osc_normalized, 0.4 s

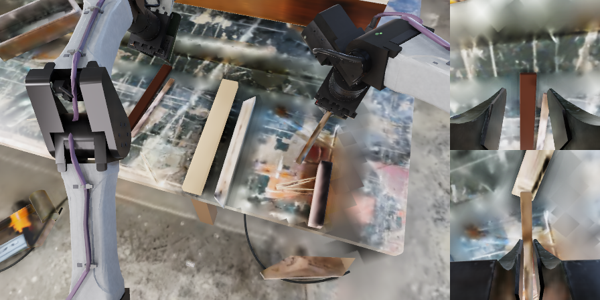R 432 -57 73, 46 -18 -87, -50 -86 -8, 11. L 589 329 56, 50 -15 -85, -33 -94 -3, 50. Camera 45 115 624, 46 7 -89, 6 -100 -4

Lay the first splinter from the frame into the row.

[-0.335, 0.422, -0.044, -0.012, -0.003, 0.296, 1.00, -0.005, 0.001, -0.009, -0.009, -0.001, -0.011, -0.13]
